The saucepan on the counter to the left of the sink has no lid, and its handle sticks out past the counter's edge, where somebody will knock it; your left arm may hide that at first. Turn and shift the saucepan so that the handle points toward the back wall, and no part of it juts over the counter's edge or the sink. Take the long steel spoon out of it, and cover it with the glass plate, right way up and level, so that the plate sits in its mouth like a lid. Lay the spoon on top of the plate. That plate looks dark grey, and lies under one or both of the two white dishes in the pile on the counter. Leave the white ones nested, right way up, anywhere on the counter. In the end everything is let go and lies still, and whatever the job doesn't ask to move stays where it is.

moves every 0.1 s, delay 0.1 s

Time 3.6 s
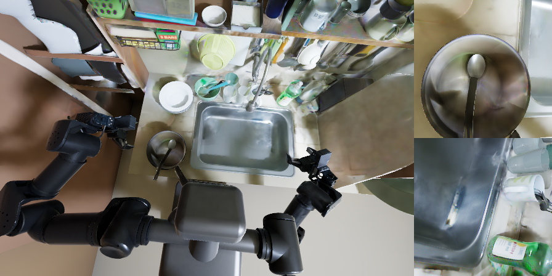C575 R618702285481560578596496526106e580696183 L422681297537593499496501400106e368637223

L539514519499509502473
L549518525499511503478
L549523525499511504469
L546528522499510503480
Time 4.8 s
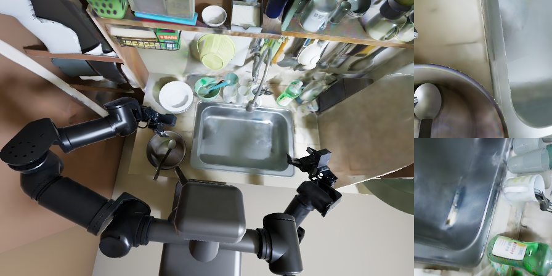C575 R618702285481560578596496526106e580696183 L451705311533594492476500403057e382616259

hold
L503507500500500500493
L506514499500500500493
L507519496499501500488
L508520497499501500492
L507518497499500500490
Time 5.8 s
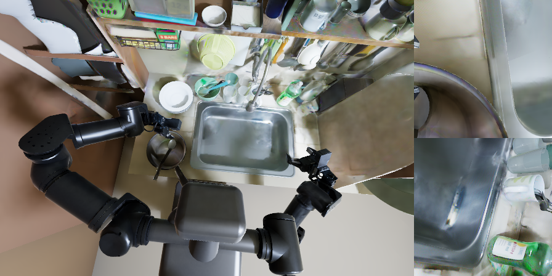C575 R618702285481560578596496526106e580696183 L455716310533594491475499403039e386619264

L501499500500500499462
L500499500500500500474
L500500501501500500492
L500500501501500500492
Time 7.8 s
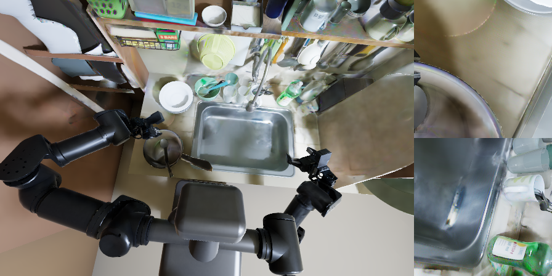C575 R618702285481560578596496526106e580696183 L434716310531594515544500410010e374624247

L477499492500477499491
L478499490500477499491
L478499488500477499491
L479499486500477500491
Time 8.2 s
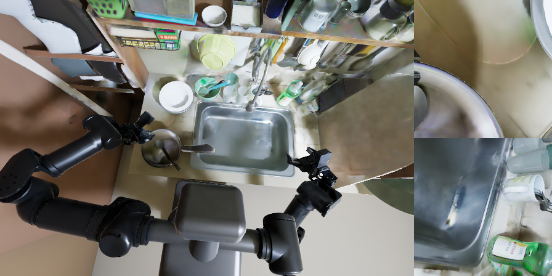C575 R618702285481560578596496526106e580696183 L424716307524594525572500431010e370628237

L480499486500476500491
L482499485500476499491
L483499485500477499491
L485499484501477499491
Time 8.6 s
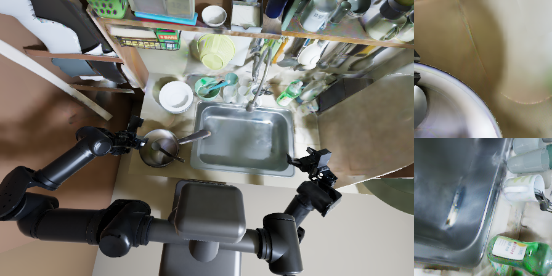C575 R618702285481560578596496526106e580696183 L416716300513594531592500460010e368633226

L486499483501476499491
L489500481500476499491
L491501481500476499491
L493501480500477499491
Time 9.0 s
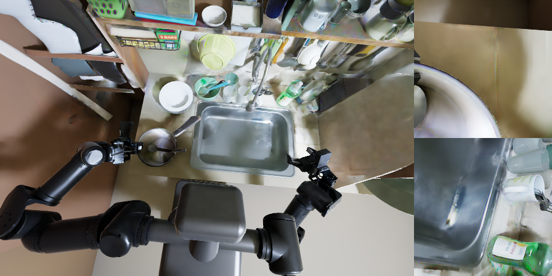C575 R618702285481560578596496526106e580696183 L410715293501594535600501494010e367639212

L495502478500477499491
L497502478500476499491
L499502478499476499491
L502502479499477499491
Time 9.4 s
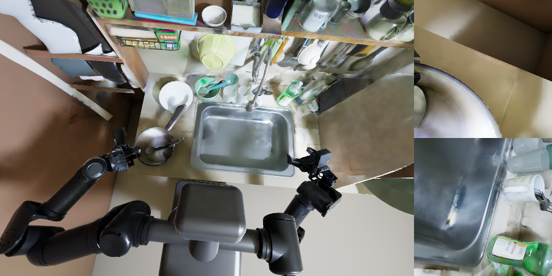C575 R618702285481560578596496526106e580696183 L407715285489594534596501529010e370644200

L504502479500477499491
L505502480500477498491
L507502481500477498491
L508501484500478499491e500501501
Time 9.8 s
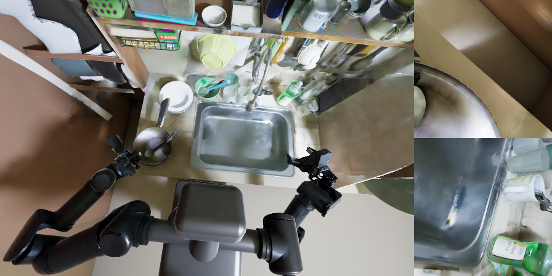C575 R618702285481560578596496526106e580696183 L407715278478594528580500560010e372648193

L510501486500479499491e496497509
L509502488499485499491
L508503491499491498492
L504502496499496499492
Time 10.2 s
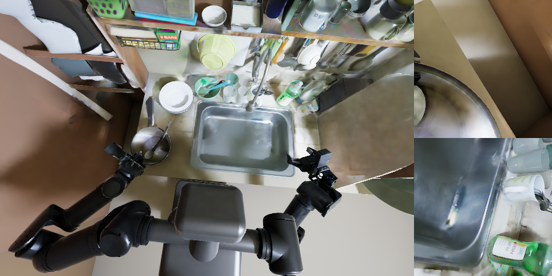C575 R618702285481560578596496526106e580696183 L410715273472593522561499580010e372648195

L502502498e496493507
L501502499e496493506
L501502498
L501502498
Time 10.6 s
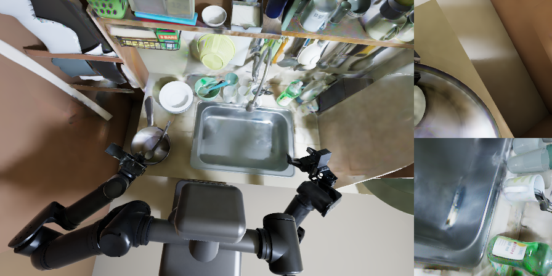C575 R618702285481560578596496526106e580696183 L410715273472594521559500581010e371648196

L501502498
L501502498
L500502499
hold
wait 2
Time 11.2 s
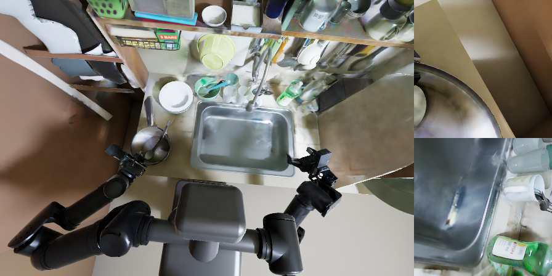C575 R618702285481560578596496526106e580696183 L410715272472594521559499581010e371648196

L500501499500500500531
L500501499500500500531
L500499501501500500525
L500498503501500500508
L500498502
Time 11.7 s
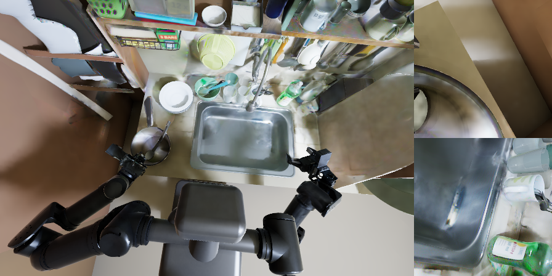C575 R618702285481560578596496526106e580696183 L410716271472594520559500581039e371648196

L500498502
L501499502
hold
hold
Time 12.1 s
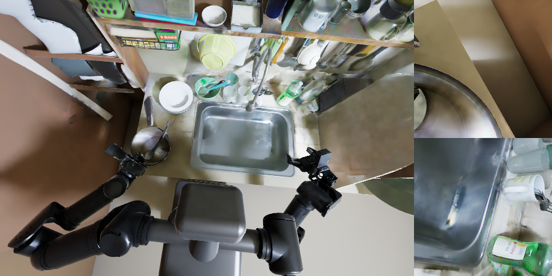C575 R618702285481560578596496526106e580696183 L410716272472594520559500581040e371648196

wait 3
L501486499
L502472498
L504459500501502500500
L506452502502505501500
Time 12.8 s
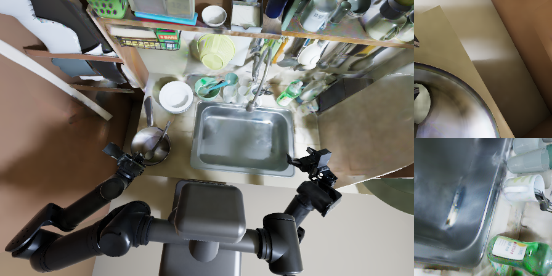C575 R618702285481560578596496526106e580696183 L411708272473594520559500581040e371646196

L510461510504514502500
L514473517505521502500
L515485521506524502500e497487507
L515492524507525502500e497486510
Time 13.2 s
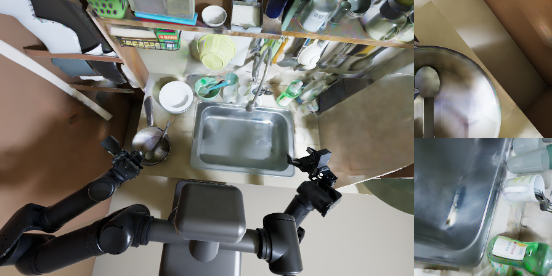C575 R618702285481560578596496526106e580696183 L417694276478592531576496565040e369637198

L514497520505525502500
L514497521505525501500
L514497523506525501500
L514496524506525502500
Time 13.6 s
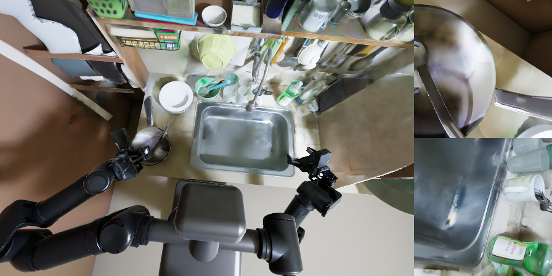C575 R618702285481560578596496526106e580696183 L425693285492589545595493531040e367633203

L515496523506525502500
L515495524506525501500
L515496523506524501505
L515496524507524502505
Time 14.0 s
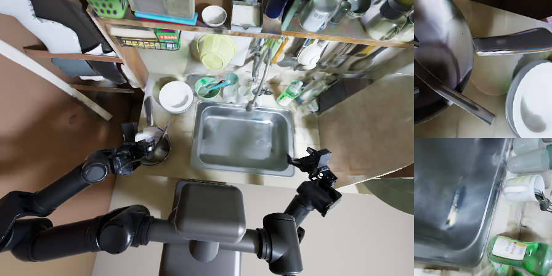C575 R618702285481560578596496526106e580696183 L432691294509585552600493493040e367632211

L516496522506525502500
L515495522506525502500
L515499524505523501500
L516504524505521501500
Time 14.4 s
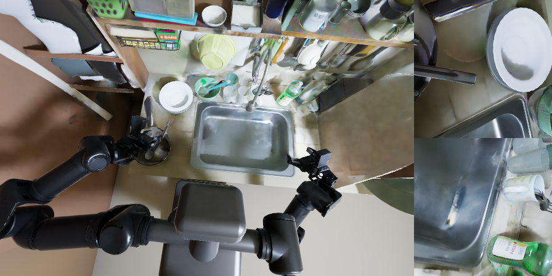C575 R618702285481560578596496526106e580696183 L439690303528580553590497456044e367631220

L513512520503511501500
L510519514
L504515506
L500507500
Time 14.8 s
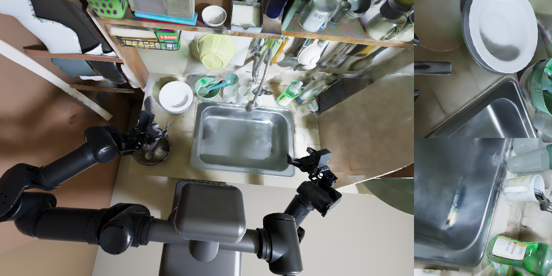C575 R618702285481560578596496526106e580696183 L445694310535578552583500444044e368630229

L499502500
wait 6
L502507504
L504514508
L506520510499501500495
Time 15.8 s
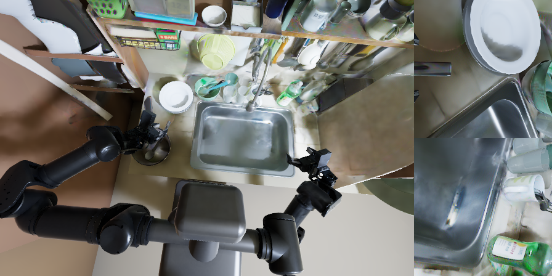C575 R618702285481560578596496526106e580696183 L445697312535578552583500445044e369630232

L507522511499501500495
L506520510499500500493
L505518508
L502510504
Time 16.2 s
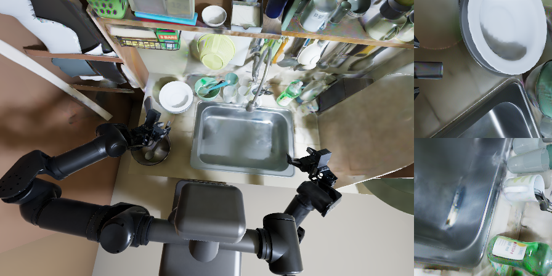C575 R618702285481560578596496526106e580696183 L448704316535578551583500444038e370630238

L500504500
L500500500500500500464
L500500500500500500464
L500500500500500500476
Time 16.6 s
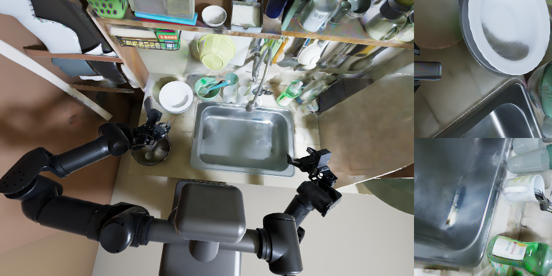C575 R618702285481560578596496526106e580696183 L448706317535579551583499444021e371630240

L500500500500500500483
L500500500500500500483
L500500500500500500483
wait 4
R490499502502497497494 L500487501499500501490
R480499504504494494494 L501474502497500502490
R463500507508489491484 L503456507497501503490
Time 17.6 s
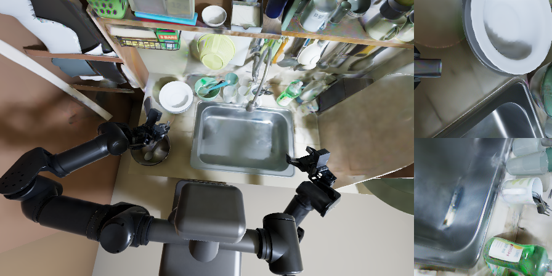C575 R616701286481558579596492529104e579696181 L448704316534581549583498444018e371629241

R452500509510486488487 L503446510497501504490
R443501509511484486479e493490467 L496442507498502505490
R440501510511483485485e505485465 L490443502497504505490
R438504507509481484478 L471461488498509504490
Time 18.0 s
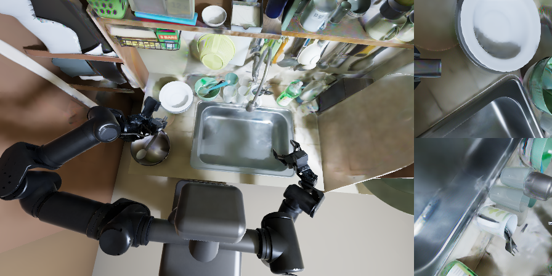C575 R597699292476549584585468543083e573695173 L447685316530586540582499442018e372624243

R437503509510481485484 L456477477500513503490
R437501511511481485478 L447490468499513502490
R437501513512482485485e525491499 L449493467500514502490
R436501517512482485480e528495511 L448495464499514503490
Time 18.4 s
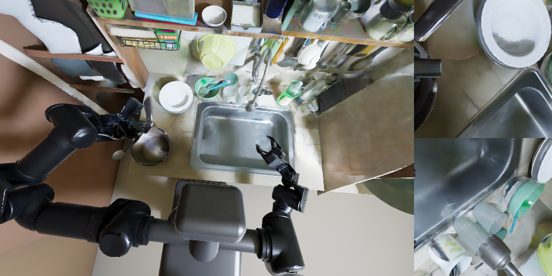C575 R572698297465541584561442554058e576691168 L430678306533589532569500428018e369625231

R433502518510481484487 L445496460499516503490e496522432
R434498524511482485484 L441497455498517503490e501516422
R435496527512482486489 L434499448496519505490e507507416
R437496531511484487487 L430501444495519506490e512500421
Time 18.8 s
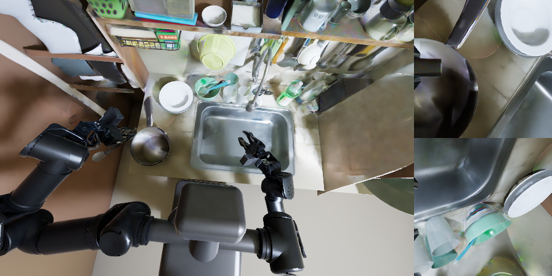C575 R546699305454538580531422555038e584692178 L413676296537589526555502416018e367631210

R439496534511485488492 L433503445494517506490e515495433
R439494536511485489491 L452504464496509504490
R441494538510486489494 L472502481498506502490
R441493539510487489493 L486500491
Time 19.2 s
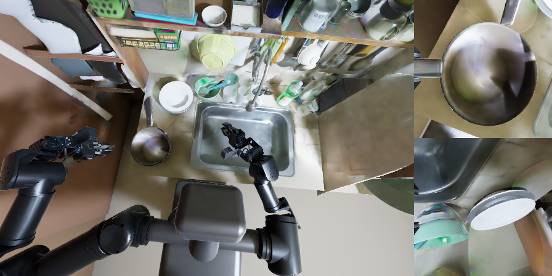C575 R522700318444537574505412547026e583696199 L391676279536592513535500406018e371631188

R441493539510487489495 L495500498
R442494538510487489493
R445493538510488490495
R458493529508491492500
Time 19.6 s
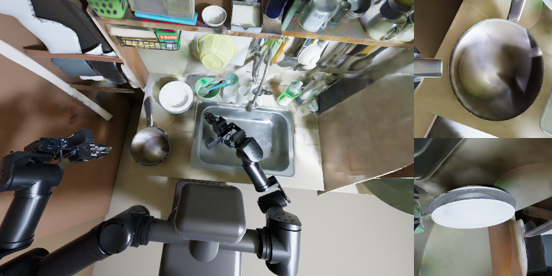C575 R500699333437537568482408534018e577696222 L389676278536593512534499406018e371631187

R469494521506493494500e494485537
R484496511503497497500e501490521
R496498504 Le500495498
Le500495498
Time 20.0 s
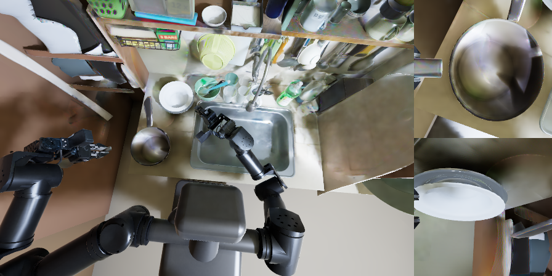C575 R489698340435537566474407526017e573692235 L389676278536593512534500406018e371630187

hold
hold
hold
R495512504501500501500
R489524507502500502500
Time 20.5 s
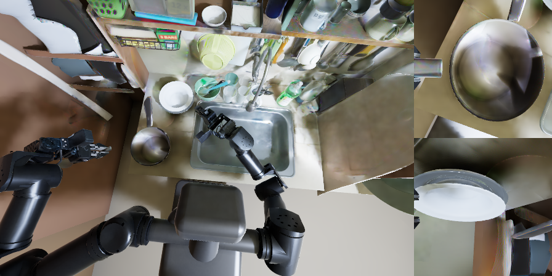C575 R489698341435536566474407526017e573692235 L389676278535593512534500406018e371629187

R483536510501499502500
R479538512501499502500e486496514
R480527515e487492519
R481515516
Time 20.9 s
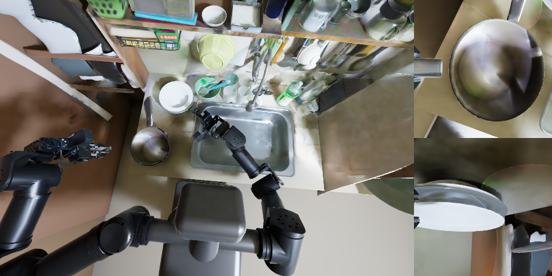C575 R483712345434533567477406523017e569691238 L389676278535593512534500406018e371629187

R488502511
R495499504
R499500500
hold
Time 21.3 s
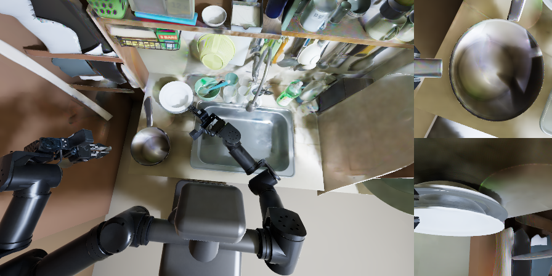C575 R479714349434533567476406523017e565689243 L389676278535593512534500406018e371629187

hold
R495502504
R490504507
R488503509
R488502510
R489501511e495488516
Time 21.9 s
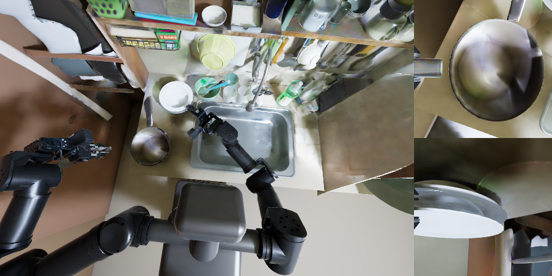C575 R476715351433533567477406523017e562688245 L389676278535593512534500406018e371629187

R489500511e496487518
R494499507
R498499503
R499499501500500501483
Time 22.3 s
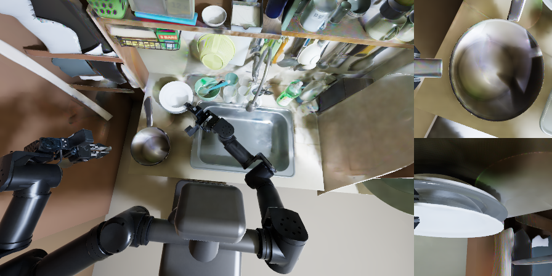C575 R473716354433533567476406523017e560684250 L389676278535593512534500406018e371629187

R500500501500500501483
R500499500500500500491
R499498500
R499498500
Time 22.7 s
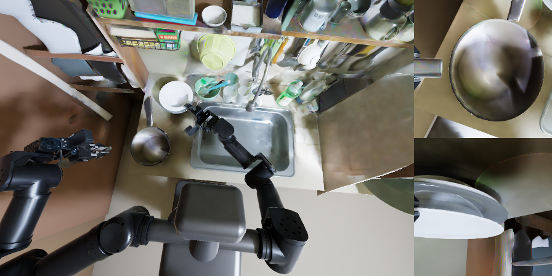C575 R473716354433533567476406523003e560684250 L389676278535593512534500406018e371629187

hold
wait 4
R499487495
R498475489
R501470473500501500497
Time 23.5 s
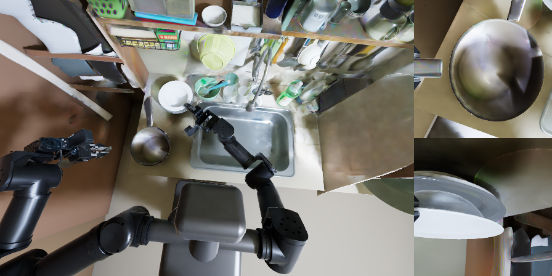C575 R472712353433533567476406523003e562685248 L389676278535593512534500406018e371629187

R507473460500503500497
R515487445500504501497e534517463
R521499436499504501497e537517455
R530509435498506499497
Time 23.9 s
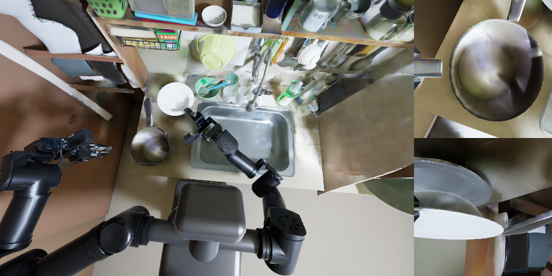C575 R476702337437532571478405523003e571690237 L389676278535593512534500406018e371629187

R536509439498508500497
R545510446498510500497
R551512452498511500497
R556512458498512500497
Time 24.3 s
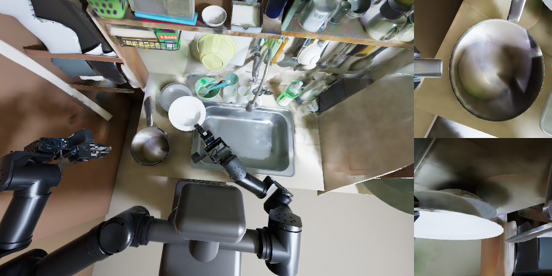C575 R492703315447532578481405526003e584694216 L389676278535593512534500406018e371629187

R559510462498513500497
R562510467498514500497
R563510469499514500497
R565510474499514499497
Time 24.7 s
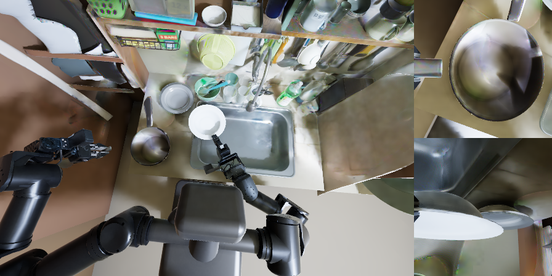C575 R516705302463532587488405529003e597689197 L389676278535593512534500406018e371629187

R565511477498514499497
R566509481498515499497e521472467
R567508483498515499497e519472470
R568508485498515499497
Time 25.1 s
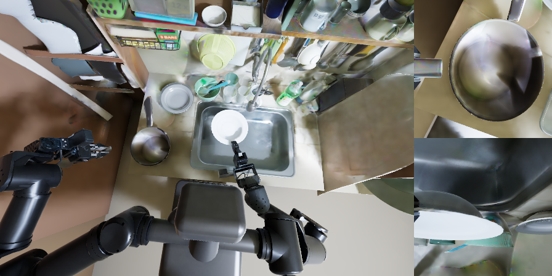C575 R543708295483532593495405532003e607678184 L389676278535593512534500406018e371629187

R568508487499515499497
R567506489499515499497
R567505490499515498497
R567503492500514498497
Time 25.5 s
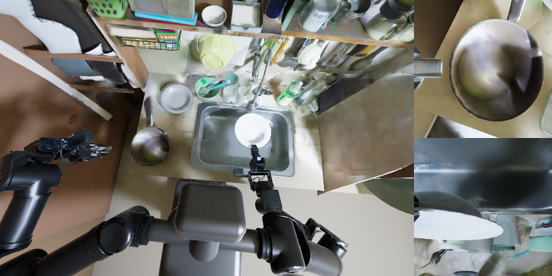C575 R571710290504533594503406533003e613667176 L389676278535593512534500406018e371629187

R568504493499514499497
R570503493499515498497e500485481
R570502493499516498497e494492479
R570502493500516499497
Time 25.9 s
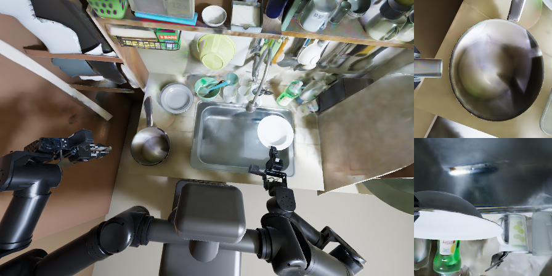C575 R598712288524534591509406532003e616660171 L389676278535593512534500406018e371629187

R570500494500515499497
R570500495500515499497
R568501495500515499497
R548513496500511499497
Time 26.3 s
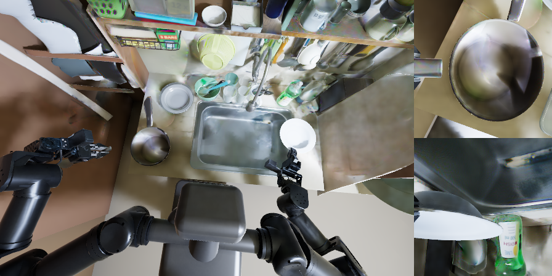C575 R626713285543534584516406530003e613660166 L389676278535593512534500406018e371629187

R529523499500507499497
R511525500
R503520501
R500510502e495508501
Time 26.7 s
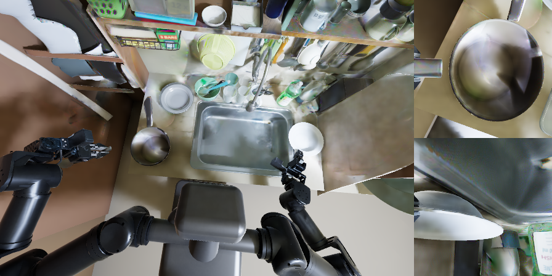C575 R637721284551534579518406528003e611664167 L389676278535593512534500406018e371629187

R500504501e496505499
R500503499
R500503499
R500503499
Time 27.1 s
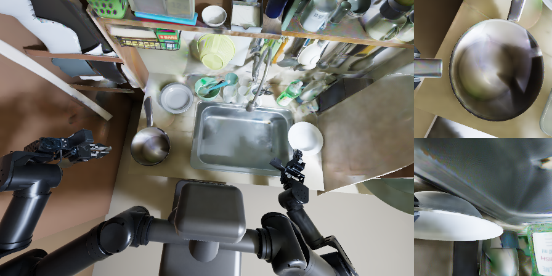C575 R637722285551533580517405528003e610666168 L389676278535593512534500406018e371629187

R500503499
R500503499
R500503499
R500502499
R499502498
R499502498
R499502499
R500502499
R500502499500500500520
R500502499500500500520
R500500500500500500516
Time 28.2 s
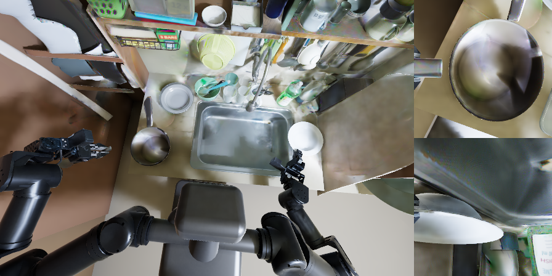C575 R636723285550534580518406528012e610666168 L389676278535593512534500406018e371629187

R500496502501499499505
R500496502
R501496502
R501497501
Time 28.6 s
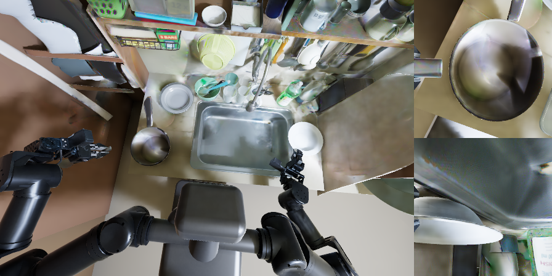C575 R636723284550534580518406529022e610666168 L389676278535593512534500406018e371629187

R501498501
hold
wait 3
R492496489
R484492478
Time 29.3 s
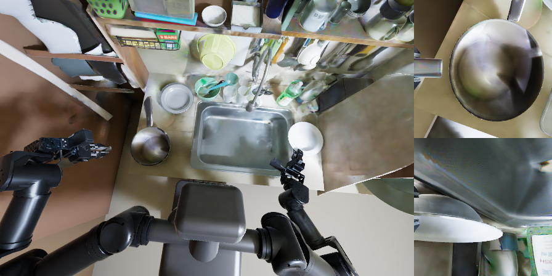C575 R636722284550533580517406528022e610665167 L389676278535593512534500406018e371629187

R461489488499494501500
R445486502498488502500
R435483516498484502500
R434484520497483501500
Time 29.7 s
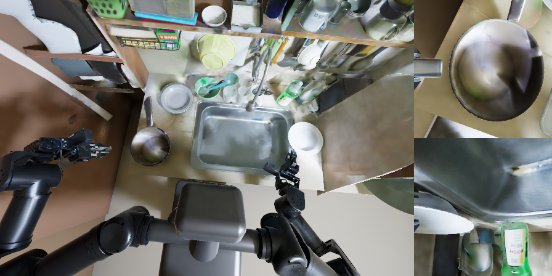C575 R620716283541534585514406531022e611662165 L389676278535593512534500406018e371629187

R432485523498482501500
R432485524499482501500e510504524
R432488523499482501500e505511525
R432490524500481502500
